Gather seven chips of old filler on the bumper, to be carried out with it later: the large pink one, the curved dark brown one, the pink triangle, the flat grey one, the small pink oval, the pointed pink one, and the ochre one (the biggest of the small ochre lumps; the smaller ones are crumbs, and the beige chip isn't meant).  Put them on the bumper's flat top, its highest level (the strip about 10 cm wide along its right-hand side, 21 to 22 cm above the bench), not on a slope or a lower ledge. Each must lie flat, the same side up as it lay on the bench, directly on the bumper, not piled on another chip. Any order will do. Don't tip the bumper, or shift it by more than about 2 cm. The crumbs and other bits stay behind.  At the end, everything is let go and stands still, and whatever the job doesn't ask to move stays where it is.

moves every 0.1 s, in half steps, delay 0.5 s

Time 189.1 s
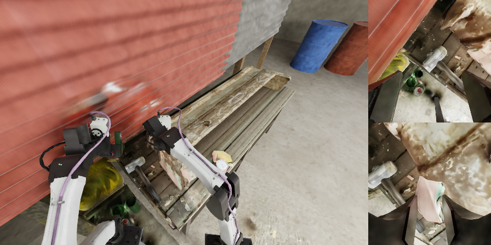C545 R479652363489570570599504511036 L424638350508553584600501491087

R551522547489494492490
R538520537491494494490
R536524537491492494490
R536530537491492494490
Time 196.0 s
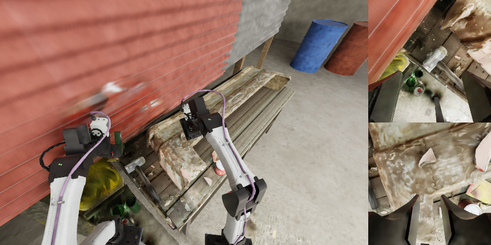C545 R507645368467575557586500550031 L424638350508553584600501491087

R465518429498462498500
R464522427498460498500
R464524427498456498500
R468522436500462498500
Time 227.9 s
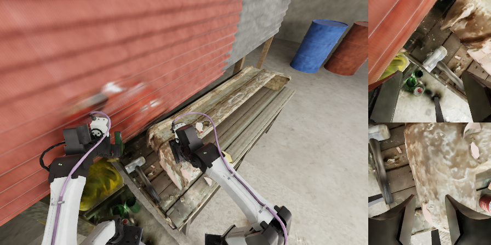C545 R497651345465567565587499549044 L424638350508553584600501491087

R501524456511514508500
R504524466512516510500
R505534468512516512500
R509552459512514510500
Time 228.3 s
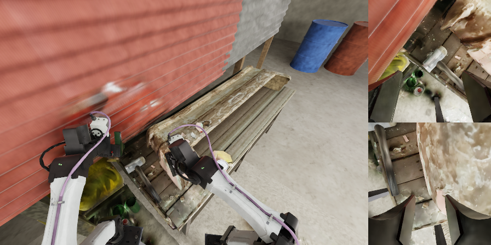C545 R494657334465568565587498549044 L424638350508553584600501491087

R509536471512512510500
R510536479512512512500
R513540484514514515500
R516556476512512512500
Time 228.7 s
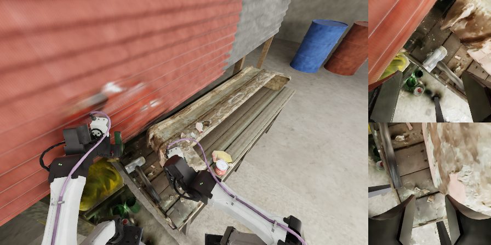C545 R493665325466567565587497549044 L424638350508553584600501491087

R513542484510510512500
R512540492512510512500
R515544496514512515500
R520558491512510512500
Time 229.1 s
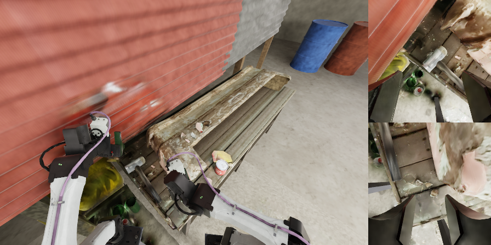C545 R494675318466567566587496549044 L424638350508553584600501491087

R517544497512510512500
R510532504512510514500
R505524509513508516500
R507524509512508514500
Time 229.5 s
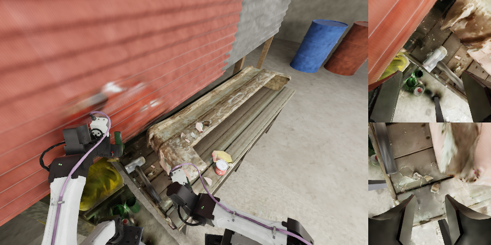C545 R497686314466566567587496548044 L424638350508553584600501491087

R509520510510508512500
R506512511510508512500
R506510511510508510500
R509512510509508508500
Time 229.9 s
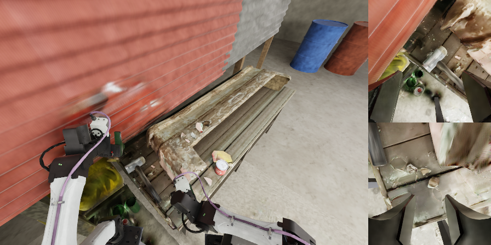C545 R500697312467566567588496548044 L424638350508553584600501491087

R510512510507508505500
R513514508507508505500
R515518509508508503500
R515516509506508503500
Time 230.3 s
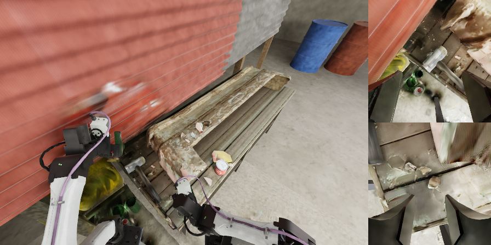C545 R500701312465564568588498548044 L424638350508553584600501491087

R512508510506508503500
R512502510506508503500
R513502506506506501500
R513504506506506501500
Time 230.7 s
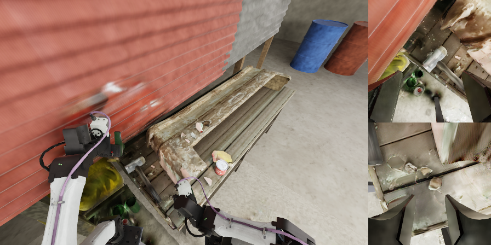C545 R500703312463562569588499548044 L424638350508553584600501491087

R513504504506506501500
R511500506506506501500
R507494507506506501500
R503490507504504503500
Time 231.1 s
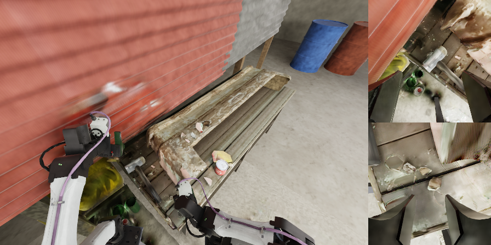C545 R500704313463562569588499547044 L424638350508553584600501491087

R502494502
hold
hold
hold
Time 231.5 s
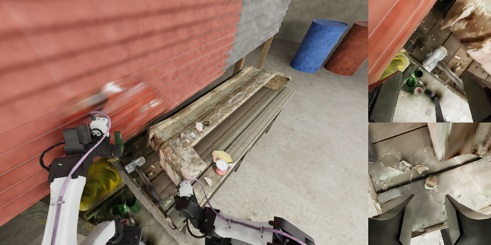C545 R502706313465562570589498546044 L424638350508553584600501491087

hold
R494514511
R490526523
R485538530
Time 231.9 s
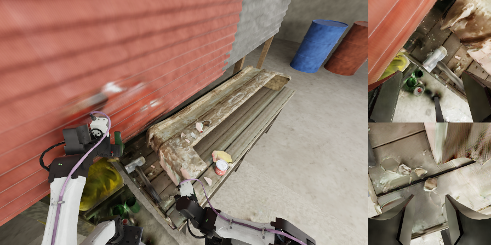C545 R502704313465560572589498545044 L424638350508553584600501491087

R479540527498496502500
R475530516499492504500
R474522508501492506500
R477518502501490506500
R482520499499492504500
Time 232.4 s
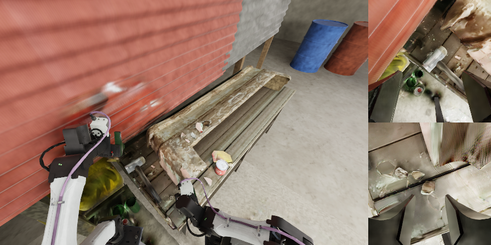C545 R502707316468560573591498542044 L424638350508553584600501491087

R486518498498492502500
R486516498498492502500
R489514496498492502500
R491516494498492500500
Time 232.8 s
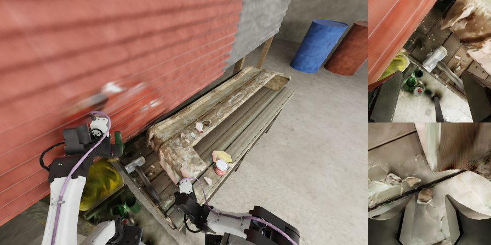C545 R502712319469560573591498541044 L424638350508553584600501491087

R493512495496492499500
R493510495496492497500
R493510495496492497500
R493510495496492497500
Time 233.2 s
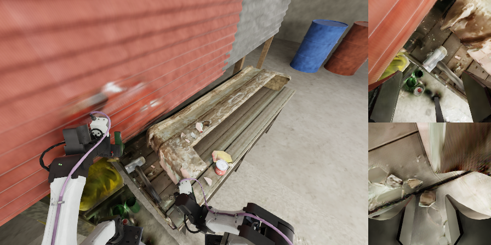C545 R501714319467559574591499541044 L424638350508553584600501491087

R493508495496492497495
R495506495496494497495
R497506493496496497492
R499504494496496497492
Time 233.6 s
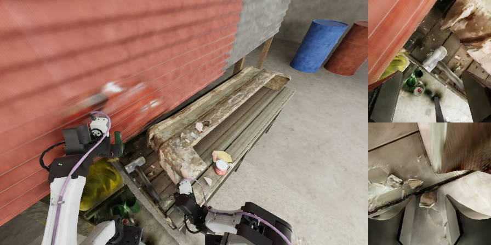C545 R500714319467559574591500541044 L424638350508553584600501491087

R499504494496498499492
R499506494496498499492
R499506494496498499492
R499506494496498499492
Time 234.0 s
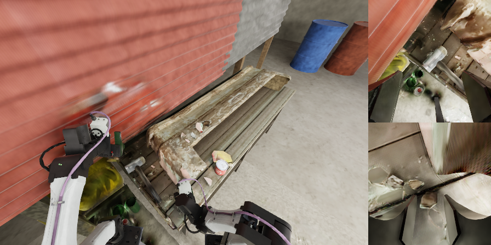C545 R500714319466558574591499542039 L424638350508553584600501491087

R501506496496500497492
R501506496496500497492
R503504496496500497492
R503504496496500497495
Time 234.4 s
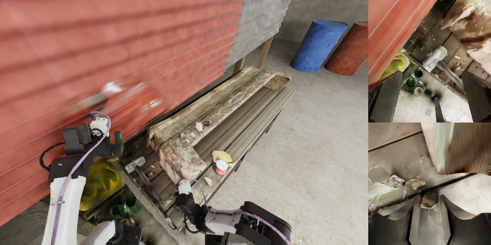C545 R500714319465559573590499544028 L424638350508553584600501491087

R503504496496500497495
R503494496496500497506
R505484495
R508464489
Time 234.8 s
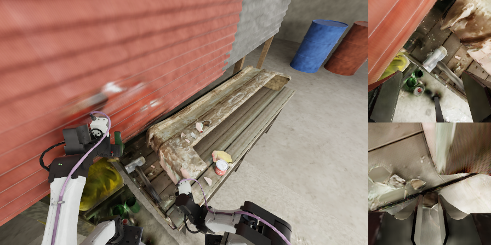C545 R499714319465559573590500544022 L424638350508553584600501491087

R509446485
R501448492
R496462499505502505500
R496484499
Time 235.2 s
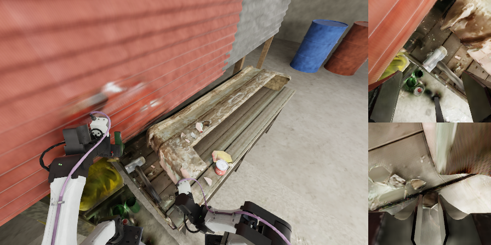C545 R499714319465560572590499544022 L424638350508553584600501491087

R496486501
R491480505507502505500
R489480506507502507500
R490480509507504507500
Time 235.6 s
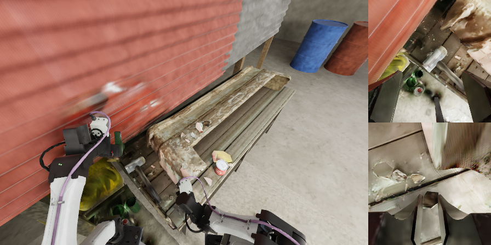C545 R501710317466562571590499544022 L424638350508553584600501491087

R492480511507504505500
R492482509507504505500
R492486509505502505500
R495490507
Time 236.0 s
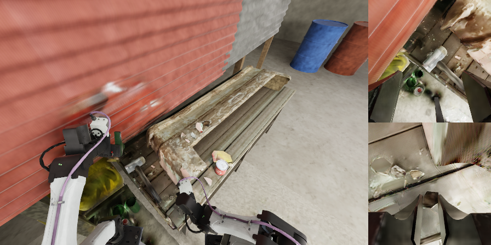C545 R502710316466563570589498545022 L424638350508553584600501491087

R495494505
R495494505
R495494505
R497494504
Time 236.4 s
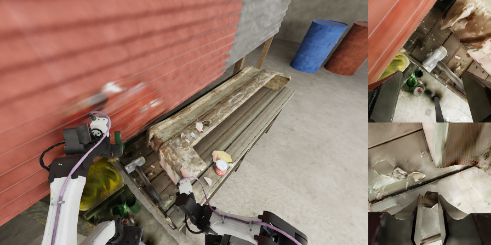C545 R501709316466562571590498544022 L424638350508553584600501491087

R497496504
hold
hold
hold
hold
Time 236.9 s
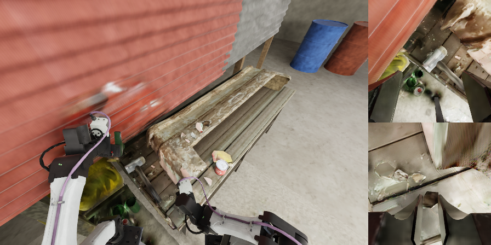C545 R501708317466561572590499544022 L424638350508553584600501491087

hold
R499474494
R498446489
R498406487
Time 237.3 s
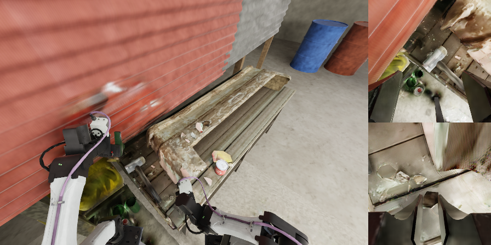C545 R500707317465560572590500544022 L424638350508553584600501491087

R503392482497500491500
R519396485493502485500
R535406488490502478500
R551416499488502476500
R559418510488502476500
R570426528488500476500
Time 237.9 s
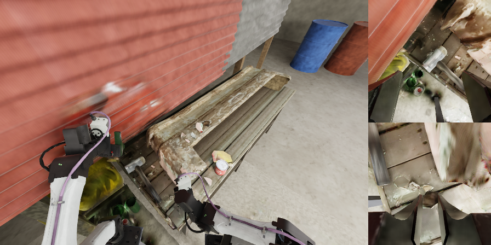C545 R496693318460554574590505544022 L424638350508553584600501491087

R571432536488494478500
R573448547488488478500
R568462554485484479500
R554486554483480479500
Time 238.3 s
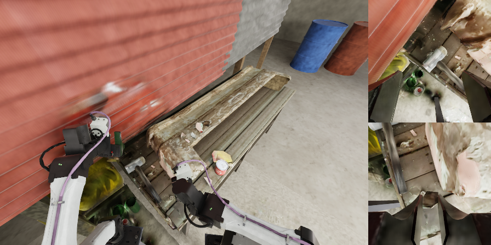C545 R495669320461551576590506543022 L424638350508553584600501491087

R541500548483478483500
R529506542484476485500
R515514521486478489500
R514510527487478492500
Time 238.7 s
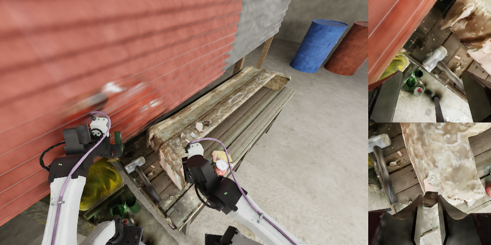C545 R507650332467550580593504536022 L424638350508553584600501491087

R518510538489480494500
R531508556489484494500
R516514537489484496500
R512516537489484496500
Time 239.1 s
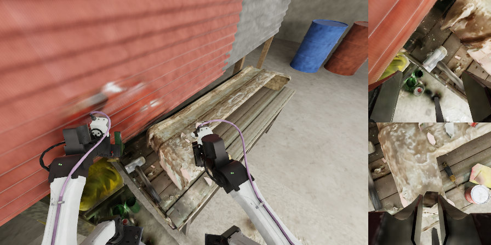C545 R517644344470553579594500535022 L424638350508553584600501491087

R515516543490484498500
R528514562490486498500
R517520543490486498500
R511522544490486498500
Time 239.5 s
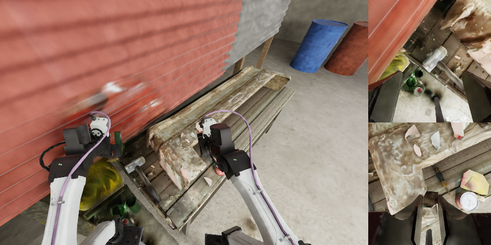C545 R523642353470554578593499537022 L424638350508553584600501491087

R512520549490484498500
R523518567492488501500
R518526548490488500500
R513534545488488500500
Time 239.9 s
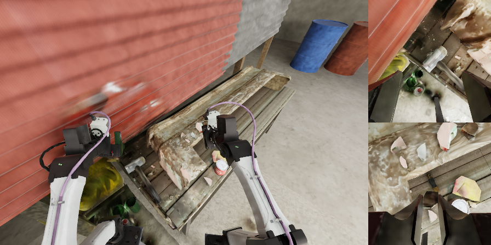C545 R528641362470555578593498537022 L424638350508553584600501491087

R512530551490486500500
R521528568492488501500
R516534547490488500500
R512542547487488502500
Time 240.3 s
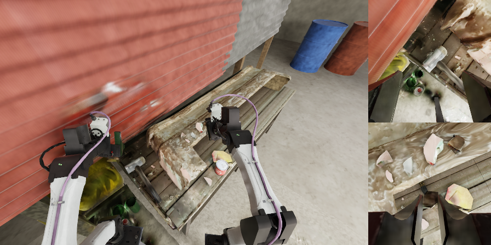C545 R533640373469555578593498538022 L424638350508553584600501491087

R512540551487488502500
R519540568489488502500
R514546547487490502500
R513554545486490502500
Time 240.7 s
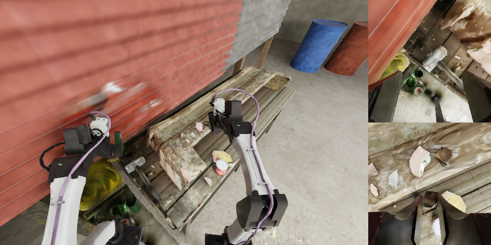C545 R537640383469555578592497538022 L424638350508553584600501491087

R510554548486488502500
R515552567487488502500
R511556544486490502500
R510568538483490503500
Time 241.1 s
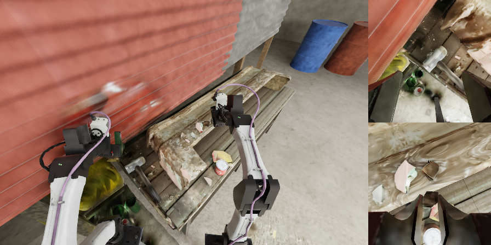C545 R541641394469554578592497539022 L424638350508553584600501491087

R505568531483490503500
R505560541487490504500
R505564529485490504500
R503570519481490503500
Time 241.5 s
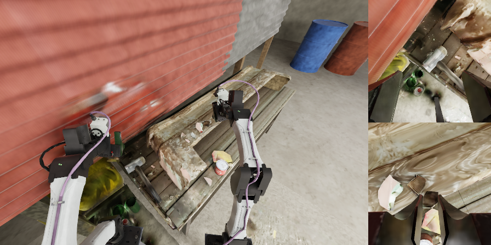C545 R545643405469553579592496539022 L424638350508553584600501491087

R498570510481490503500
R497568508483490503500
R498570502483490503500
R497566504485490504500
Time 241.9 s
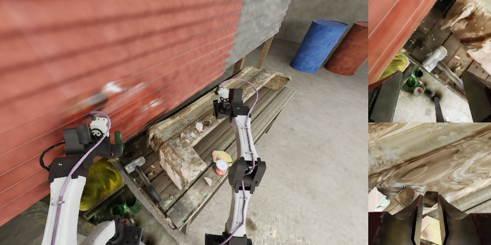C545 R547646413469553579592496539022 L424638350508553584600501491087

R498562502485492504500
R496566501484492501500
R496568501484492501500
R496570499482492501500
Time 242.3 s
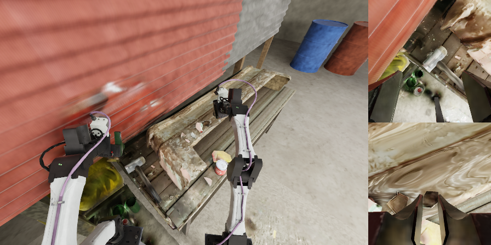C545 R548649416469554578592496540022 L424638350508553584600501491087

R494564497484492501500
R495556495486492502500
R495552493486492502500
R495552493486492502500
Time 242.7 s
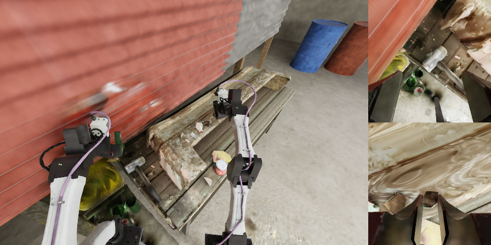C545 R548651417469555577592496540022 L424638350508553584600501491087

R495552493486492502500
R495552493486492502500
R495550493486494502500
R495544493487494502500
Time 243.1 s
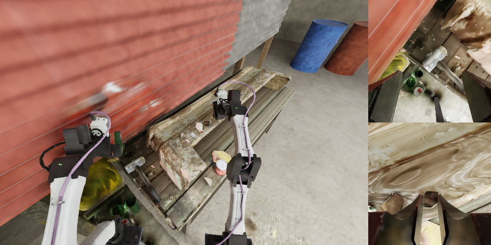C545 R548653417468556577591497540022 L424638350508553584600501491087

R497530493489496502500
R499514496
hold
R500496500
hold
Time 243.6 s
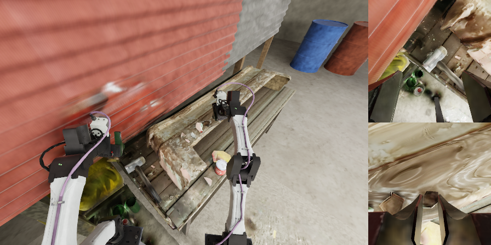C545 R548656417467559574591498542022 L424638350508553584600501491087

R500496500
R500496500
hold
hold
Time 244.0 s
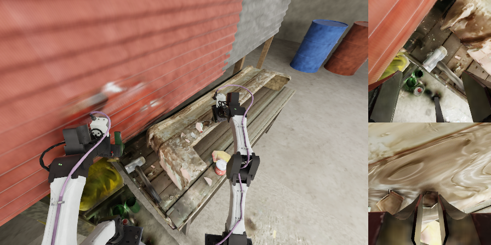C545 R547660417465561571590500544022 L424638350508553584600501491087

R500496502
R500496502
R500496502
R500496502502502500514
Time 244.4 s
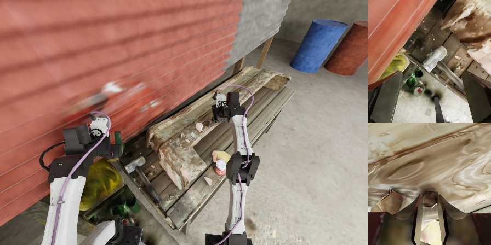C545 R547660416465561571590500544022 L424638350508553584600501491087

R500496502502502500514
R500496502502502500510
hold
hold
hold
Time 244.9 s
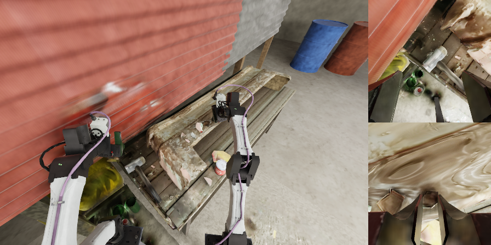C545 R547660416465561571590500544023 L424638350508553584600501491087

R502486502506502501500
R500474500508502503500
R501458496510502504500
R501440496513500506500
R511422471517494507500
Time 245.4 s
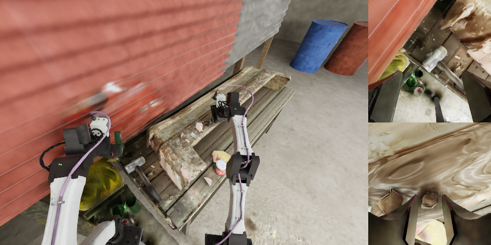C545 R547660416465561571590500544035 L424638350508553584600501491087

R521402449521488510500
R524402421523480510523
R517404412529474509523
R503420409530468505514
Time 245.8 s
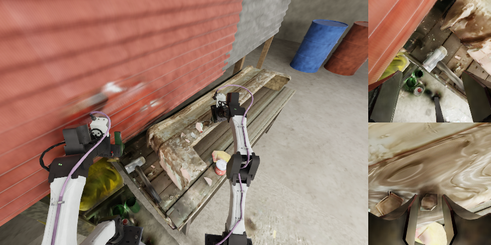C545 R547660417465560572590500544035 L424638350508553584600501491087

R490442415528464505500
R486460418526464502500
R486474416524464502500
R485470443522472500500
